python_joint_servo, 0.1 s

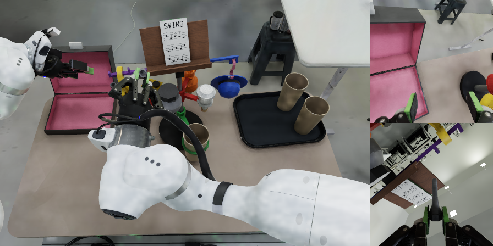R joints 46 3 20 -106 -99 109 -34, 474 99 463, 100 -6 1, 4 83 56, 23. L joints -28 3 32 -111 -49 130 39, 670 339 264, 42 -53 -73, -24 -85 48, 79. Camera -1 -8 982, 54 0 -84, -2 -100 -1
right.servo_j([0.798, 0.051, 0.356, -1.854, -1.731, 1.901, -0.601])
right.gripper.move(0.023)
left.servo_j([-0.490, 0.059, 0.563, -1.930, -0.856, 2.266, 0.678])
left.gripper.move(0.079)

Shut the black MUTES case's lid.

right.servo_j([0.792, 0.092, 0.349, -1.793, -1.762, 1.953, -0.771])
right.gripper.move(0.000)
left.servo_j([-0.494, 0.127, 0.564, -1.848, -0.775, 2.320, 0.602])
left.gripper.move(0.078)
